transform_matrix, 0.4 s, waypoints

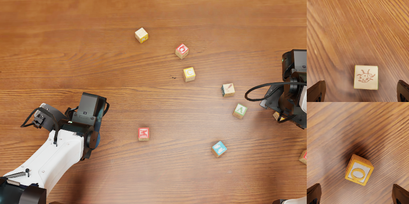R 294 -305 65, 13 -19 -97, -58 -81 8, 71. L 245 304 62, 30 60 -74, 88 -47 -2, 71. Camera 12 33 907, 35 2 -94, -1 -100 -2
right matrix: 0.805 -0.578 0.130 0.294 -0.552 -0.812 -0.192 -0.305 0.216 0.083 -0.973 0.065; gripper: 0.071
left matrix: 0.364 0.882 0.301 0.245 0.650 -0.471 0.596 0.304 0.667 -0.021 -0.745 0.062; gripper: 0.071

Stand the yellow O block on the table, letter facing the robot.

right matrix: 0.996 -0.086 0.037 0.302 -0.082 -0.992 -0.099 -0.304 0.046 0.096 -0.994 0.070; gripper: 0.072
left matrix: 0.473 0.869 0.145 0.256 0.826 -0.495 0.270 0.313 0.306 -0.008 -0.952 0.071; gripper: 0.072
